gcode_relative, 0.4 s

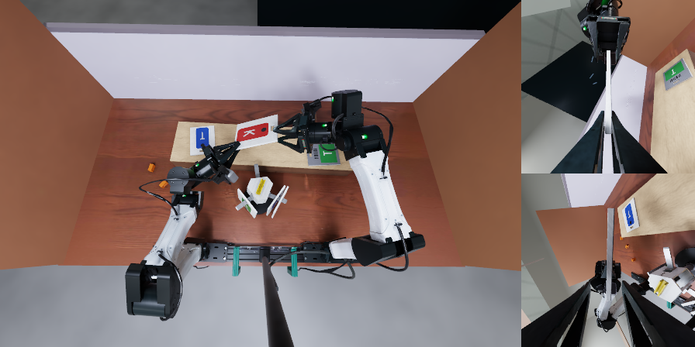R 328 -27 384, 17 91 -38, -21 -34 -92, 43. L 310 101 333, 56 -81 18, -24 -36 -90, 7. Camera 23 32 896, 34 -1 -94, 1 -100 1

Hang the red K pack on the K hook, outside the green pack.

T1 G91 G1 X1.4 Y8.1 Z-3.4 A-0.3 B-0.1 C0.0 S44.2
T2 G91 G1 X0.0 Y0.0 Z0.0 A0.0 B0.0 C0.0 S0.0
